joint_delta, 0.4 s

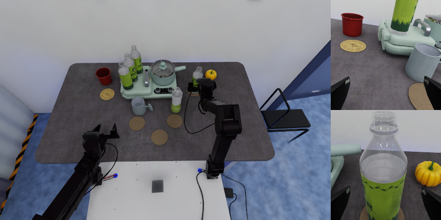R joints 1 103 57 30 1 0, 526 -298 146, 95 0 -32, 0 -100 1, 87. L joints -18 20 2 8 -10 -13, 252 247 130, 97 -15 -19, -11 -98 19, 88. Camera -198 -42 977, 53 -3 -85, -5 -100 0

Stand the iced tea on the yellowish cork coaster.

R408351320584496502501 L302944625803439520500
